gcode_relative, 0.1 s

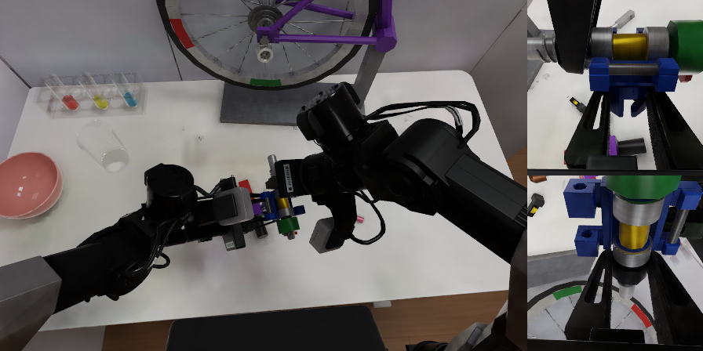R 292 -43 215, 24 53 -82, -24 85 48, 26. L 265 -26 178, 22 -91 -35, -96 -15 -22, 30. Camera 87 -3 696, 42 -3 -91, -7 -100 0

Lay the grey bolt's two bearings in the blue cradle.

T1 G91 G1 X-0.7 Y-0.4 Z0.0 A0.0 B0.0 C0.0 S0.0
T2 G91 G1 X0.0 Y0.0 Z0.0 A0.0 B0.0 C0.0 S0.0
